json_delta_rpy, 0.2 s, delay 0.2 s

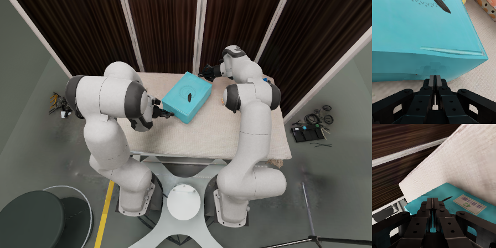R 733 -34 96, 11 86 -50, -40 -43 -81, 2. L 414 123 85, 33 -71 -63, -60 -67 44, 1. Camera -184 -6 1106, 47 3 -88, 10 -99 2

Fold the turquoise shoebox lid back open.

{"right": {"position": {"x": -5.0, "y": 3.4, "z": -0.2}, "grip": 0.00}, "left": {"position": {"x": 5.2, "y": -3.4, "z": 0.3}, "grip": 0.00}}
